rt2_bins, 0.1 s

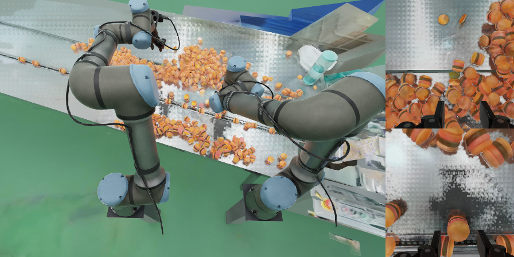R 478 -154 44, 0 0 -100, -31 -95 0, 45. L 751 221 183, 29 -9 -95, -30 -95 0, 43. Camera -163 15 999, 47 0 -88, 2 -100 1

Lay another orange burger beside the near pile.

0 128 128 122 128 128 128 126 128 128 128 128 128 128 128
